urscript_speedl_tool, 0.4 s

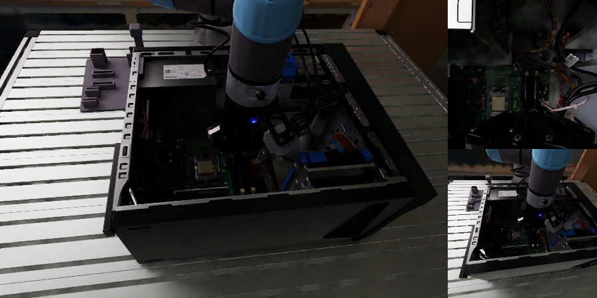R 53 434 314, -2 100 -1, 99 2 13, 2. Camera 483, 5 79 61, 100 -6 0

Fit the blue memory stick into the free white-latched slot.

speedl(in_tool([0.000, -0.001, -0.012, 0.00, -0.01, 0.00]), a=5)
rq_move(206)
